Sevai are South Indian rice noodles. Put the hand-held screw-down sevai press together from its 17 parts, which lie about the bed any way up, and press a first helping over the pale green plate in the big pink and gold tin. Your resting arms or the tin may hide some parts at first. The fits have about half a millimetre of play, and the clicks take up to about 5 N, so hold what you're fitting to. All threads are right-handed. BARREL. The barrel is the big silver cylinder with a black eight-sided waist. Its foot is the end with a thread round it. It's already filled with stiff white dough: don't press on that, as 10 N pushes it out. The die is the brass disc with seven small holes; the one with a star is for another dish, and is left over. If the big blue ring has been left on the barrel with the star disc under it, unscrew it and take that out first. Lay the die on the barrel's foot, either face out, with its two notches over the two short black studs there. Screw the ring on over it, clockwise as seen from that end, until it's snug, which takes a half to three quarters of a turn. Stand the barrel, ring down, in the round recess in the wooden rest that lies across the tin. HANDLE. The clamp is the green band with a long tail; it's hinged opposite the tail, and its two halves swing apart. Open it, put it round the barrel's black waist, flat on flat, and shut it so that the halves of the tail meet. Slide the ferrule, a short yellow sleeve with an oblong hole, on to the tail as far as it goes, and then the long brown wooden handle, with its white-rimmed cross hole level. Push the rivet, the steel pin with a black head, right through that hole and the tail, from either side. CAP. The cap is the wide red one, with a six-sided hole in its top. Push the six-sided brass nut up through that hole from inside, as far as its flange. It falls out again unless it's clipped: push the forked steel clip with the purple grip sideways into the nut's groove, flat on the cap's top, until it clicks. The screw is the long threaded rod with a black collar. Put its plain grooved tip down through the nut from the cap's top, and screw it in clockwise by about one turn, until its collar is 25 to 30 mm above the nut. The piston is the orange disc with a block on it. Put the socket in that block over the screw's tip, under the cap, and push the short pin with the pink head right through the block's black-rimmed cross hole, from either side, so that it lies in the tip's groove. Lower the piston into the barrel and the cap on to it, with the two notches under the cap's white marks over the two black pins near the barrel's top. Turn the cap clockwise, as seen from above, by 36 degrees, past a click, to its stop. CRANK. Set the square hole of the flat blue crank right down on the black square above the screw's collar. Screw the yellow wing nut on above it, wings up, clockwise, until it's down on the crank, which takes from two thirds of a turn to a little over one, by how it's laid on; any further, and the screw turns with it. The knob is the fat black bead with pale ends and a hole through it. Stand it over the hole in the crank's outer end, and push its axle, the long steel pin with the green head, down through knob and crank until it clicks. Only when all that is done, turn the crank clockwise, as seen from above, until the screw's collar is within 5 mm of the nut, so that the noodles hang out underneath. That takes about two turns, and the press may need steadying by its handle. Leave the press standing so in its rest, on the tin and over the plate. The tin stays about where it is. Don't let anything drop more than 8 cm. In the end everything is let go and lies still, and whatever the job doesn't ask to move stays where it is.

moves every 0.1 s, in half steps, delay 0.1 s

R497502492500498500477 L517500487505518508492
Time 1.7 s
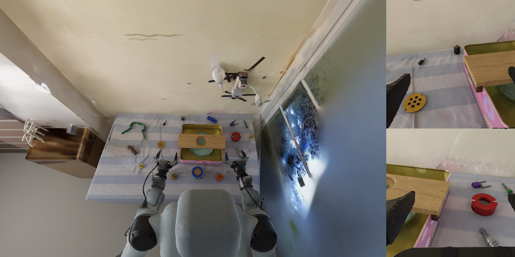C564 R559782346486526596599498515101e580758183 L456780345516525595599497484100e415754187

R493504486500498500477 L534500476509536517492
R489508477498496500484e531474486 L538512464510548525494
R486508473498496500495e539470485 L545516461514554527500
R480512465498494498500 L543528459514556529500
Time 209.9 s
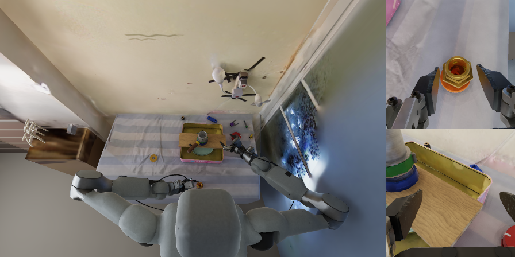C564 R552787369451542576584499555087e641716250 L504808294568571518526500404042e376706276

R613566515508526505500 L494482500
R595588512506522504500e491544491 L494482500
R572604507502518502500e482562497 L496484500
R554600506502514502500 L496486498
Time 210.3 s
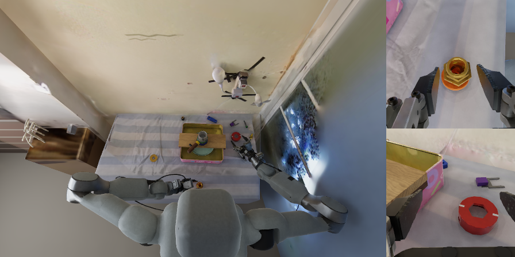C564 R572801373463536585591499541087e641719247 L503805294568571519526500404042e374704273

R538578504502510502500 L496486498
R528562502502506500500 L496486500
R514534501 L498492500
R504516498
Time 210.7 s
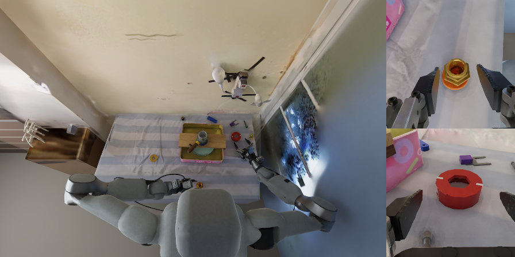C564 R577811374466534588593499536087e638727248 L502803294568571519526500404042e373703272

R498504498
R496502498
R496502498
R496502498
hold
R491508515500502500500
R484514531500504502500
R481514543
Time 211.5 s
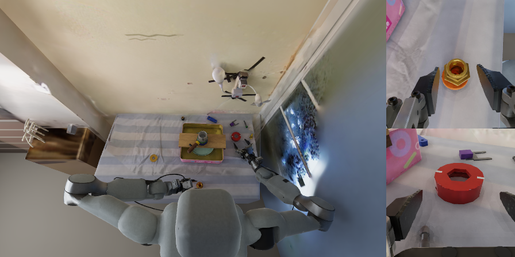C564 R575814376467535588594500535087e636731250 L502803294568571519526500404042e373702271

R487514547
R491512546
R491510540
R498504524
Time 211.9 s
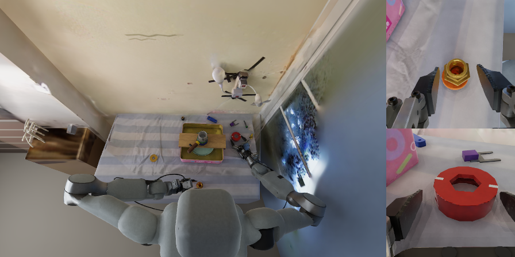C564 R572818384468535588594500535087e632736253 L502803294568571519526500404042e373702271

R501500510
R504498504
R502498502
hold
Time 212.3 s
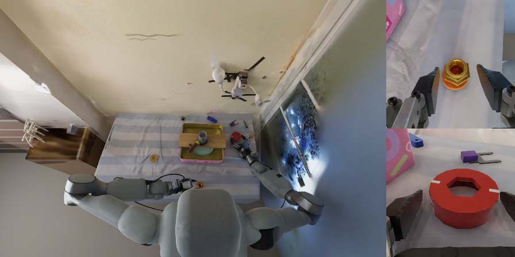C564 R572818385468534588594500534087e631738254 L502803294568571519526500404042e373702271

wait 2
R502498502500502500465
R502500502500502500465
R500500500500500500474
R498500500500500500486
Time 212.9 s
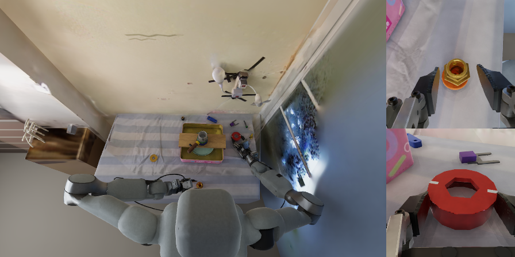C564 R573818385468534588594500534068e632737254 L502803294568571519526500404042e373702271

R498500500500500500485
R498500500500500500485
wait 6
R500482500
R500464500
R491438483504490502490
R478424467504480506490
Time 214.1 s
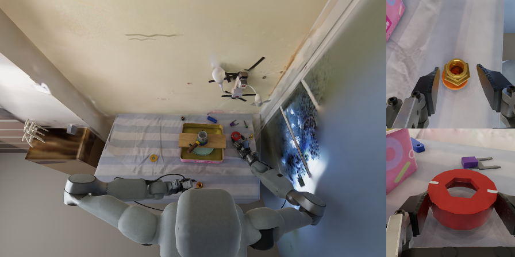C564 R571813384467534588594500535068e633734254 L502803294568571519526500404042e373702271

R466414444505468510490
R453408429507460512490
R447426414507454510490
R440440406507452509490
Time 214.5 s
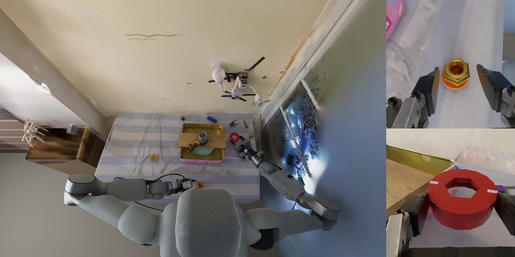C564 R561793370439526575579505562068e639723249 L502803294568571519526500404042e373702271

R437466398508452507490
R433482393510450507490e501506486
R433500389508454501490e497514486
R437506396506460498490
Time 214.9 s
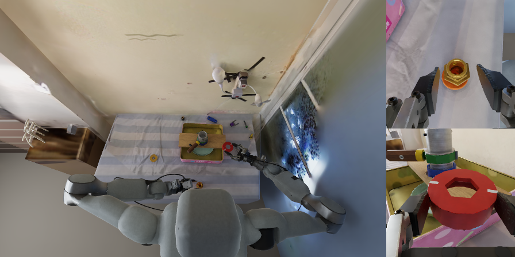C564 R548788351418520553555503584068e641720247 L502803294568571519526500404042e373702271

R431508393504462496490
R429512393503466492490
R427524391499468488490
R429534389497470486490
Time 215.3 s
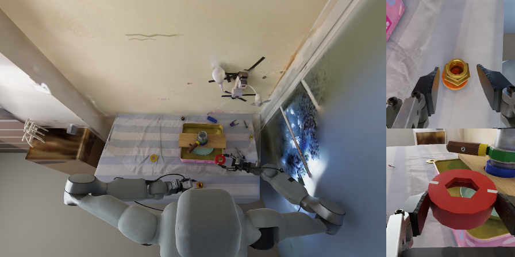C564 R534791329408523530531498595068e640721246 L502803294568571519526500404042e373702271

R438538402495476486490
R443538414491482487490e495518492
R461538445493490491490e493526491
R478538470496494498490
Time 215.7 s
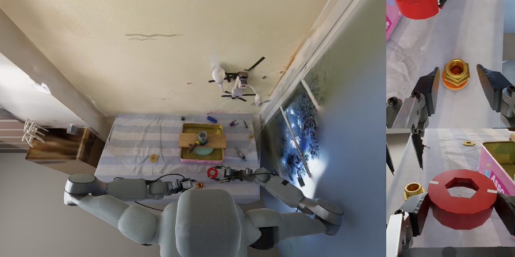C564 R522799311407534514515499599068e640722245 L502803294568571519526500404042e373702271

R495526490
R502512496
R504504498
R504502498
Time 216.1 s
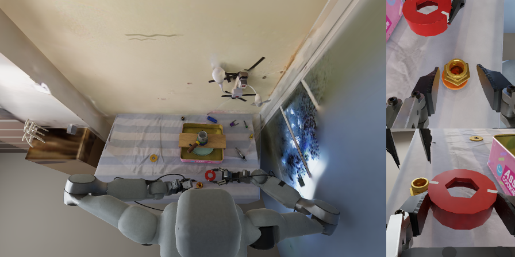C564 R520803309407535512513500599068e639726245 L502803294568571519526500404042e373702271

R504502498
R504504498
R502502498
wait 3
R487502489
R473504478500502500490
R456506463
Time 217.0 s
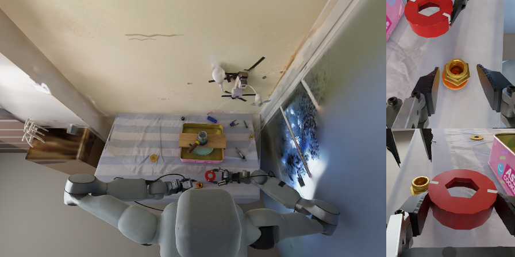C564 R519804307407535513514500599068e639726244 L502803294568571519526500404042e373702271

R445506454500502500490
R462500469
R466498472
R466502476
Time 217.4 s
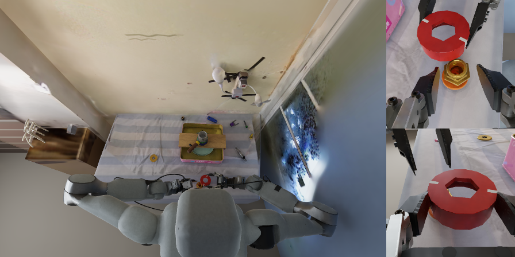C564 R512805301408536514515500599068e638728243 L502803294568571519526500404042e373702271

R460500469
R475498480
R483506487500502502490
R481510487
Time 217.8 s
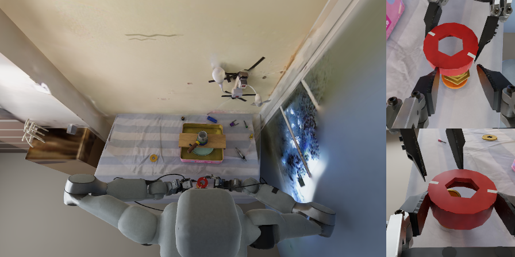C564 R507806298408536516516499599068e637730243 L502803294568571519527500404042e373702271

R479510483
R481508483 L506494500
R485514485 L508492499
R489518485 L510490499
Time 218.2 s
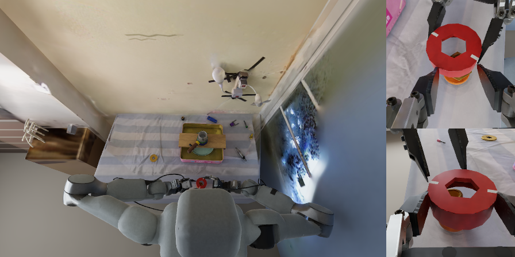C564 R505807297408535517517499598068e636731242 L500805294567572519527500404043e373702271

R491522485 L512490499
R493518488 L514486499
R493514490 L514486499
R496506494 L506494498
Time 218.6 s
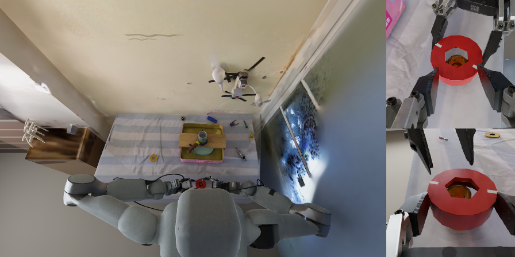C564 R504810295407535515516500599068e636733242 L502803294568570518526500404043e373702271

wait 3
R498502500
R498504500
R498506500
R498506500
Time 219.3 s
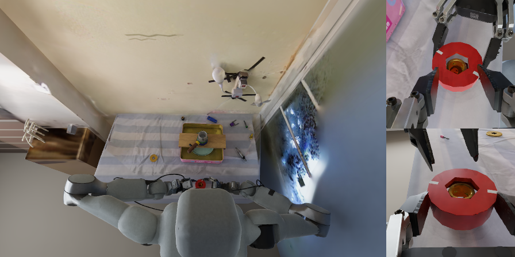C564 R504811296408535515516500599068e635734242 L502803294568571519526500404043e373702271

R498506500
R500504500
R500510498
R500516498
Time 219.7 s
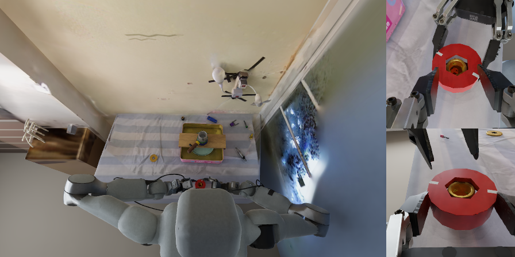C564 R504812296407534515516500599068e635735242 L502803294568571519526500404043e373702271

R502516498
R500500500500500500490
R500500500
hold
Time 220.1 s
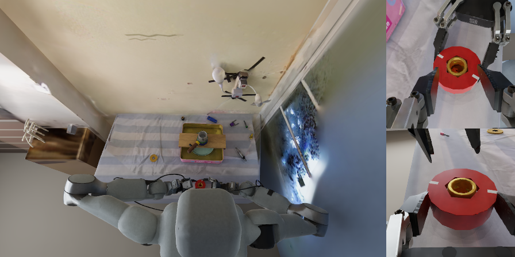C564 R504813295407534515516500599068e634736242 L502803294568571519526500404043e373702271

R502504500
hold
R498500498498496498490
R498504498496490496490
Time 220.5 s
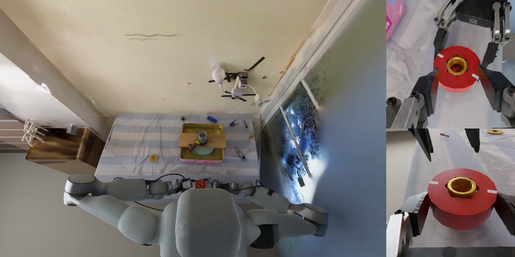C564 R504814295407535515515500599068e634736242 L502803294568571519526500404043e373702271

R500502504500502498490
R502506506504516496490
R500508494504512500490
R501506492502506504490
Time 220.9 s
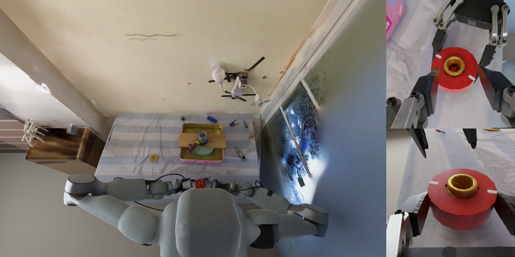C564 R504814296408535519520498598068e634736242 L502803294568571519526500404043e373702271

R502510498500490504490
R500512498498476504490
R501512510496488500490
R503512512494504498490
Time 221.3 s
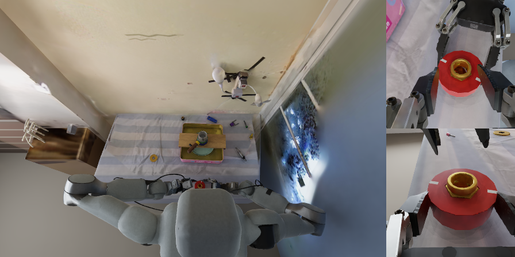C564 R503815295406532511511499599068e633738243 L502803294568571519526500404043e373702271

R504512502494516494490
R506510498497524492490
R509506489498506494490
R507506486500486498490
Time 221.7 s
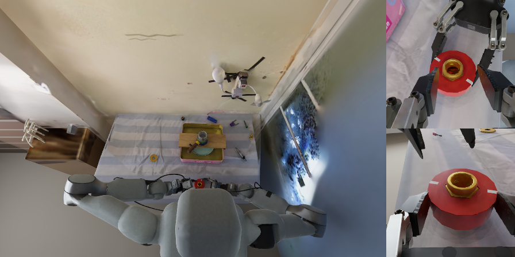C564 R503815296408534520522501598068e633738242 L502803294568571519526500404043e373702271

R506506498502488498490
R506508506
R504508502
R504508502
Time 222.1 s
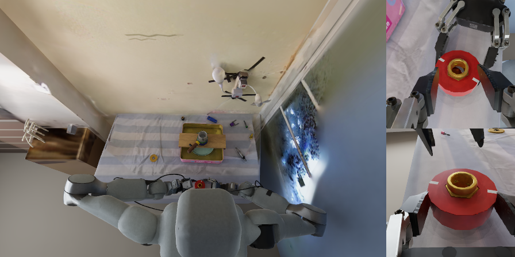C564 R503815295407533515516500599068e633738242 L502803294568571519526500404043e373702271

R500500500500500500490
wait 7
R500502500
R500504500
R500506500
R500508500
R500508500
R500500500
hold
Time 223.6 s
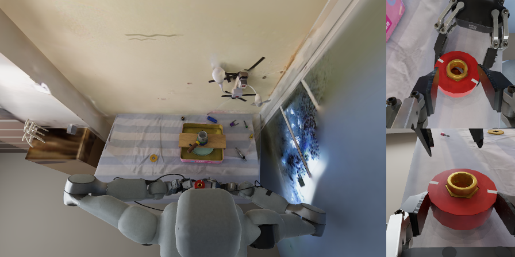C564 R503815295407533515516499599068e633738243 L502803294568571519526500404043e373702271

R502498500
hold
hold
hold
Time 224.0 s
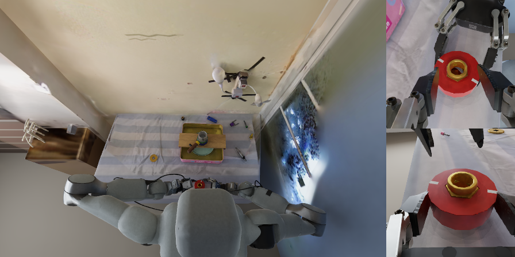C564 R503815295407533515516500599068e633738243 L502803294568571519526500404043e373702271

hold
R500500500502500502514
R500500500502500502512
R500500500500500500509
hold
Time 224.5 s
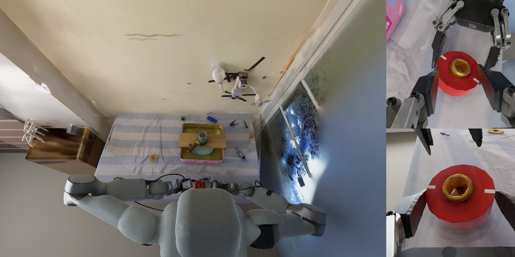C564 R503815295407533515516499599078e633738243 L502803294568571519526500404043e373702271

R496498498
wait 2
R508496499
R518492497
R526492496
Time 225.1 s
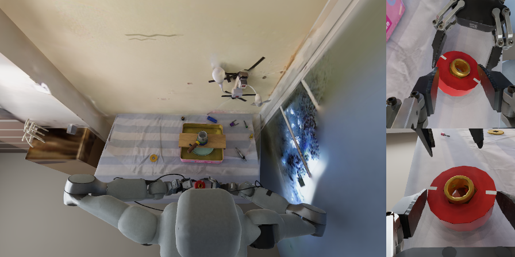C564 R504814295407533516516499599078e634736242 L502803294568571519526500404043e373702271

R524488496
R520484495
R516480497
R525464520498504498500
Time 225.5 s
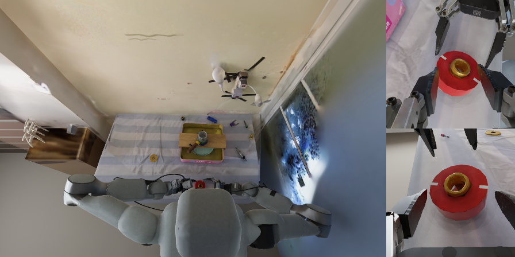C564 R508812295407533516516499599078e636732242 L502803294568571519526500404043e373702271

R535448540494510494500
R545430571495514488500
R548418587495516488500
R552422602495520486500
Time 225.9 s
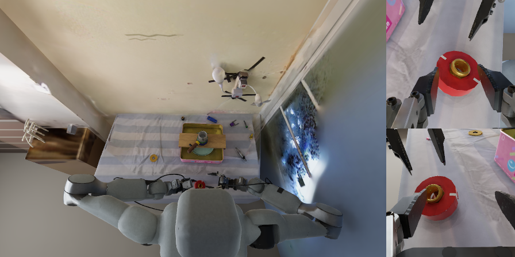C564 R518800307411540523527504596078e641720242 L502803294568571519526500404043e373702271

R555434604493520484500
R559454612493522484500
R562470618491522483500
R566482621491524483500
